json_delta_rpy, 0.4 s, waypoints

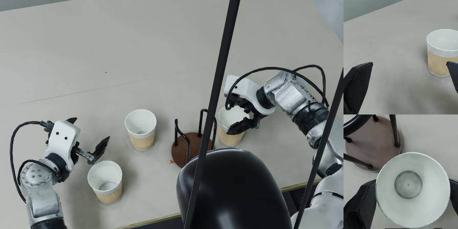R 374 -159 78, 26 49 -83, 88 -47 -1, 71. L 398 163 114, 72 -65 -24, -69 -72 -11, 82. Camera -148 120 879, 57 -15 -81, -25 -97 0

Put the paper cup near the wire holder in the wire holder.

{"right": {"position": {"x": -0.3, "y": -1.2, "z": 15.5}, "rotation": {"roll": 0.1, "pitch": 0.0, "yaw": 0.1}, "grip": 0.79}, "left": {"position": {"x": 0.0, "y": 0.0, "z": 0.1}}}
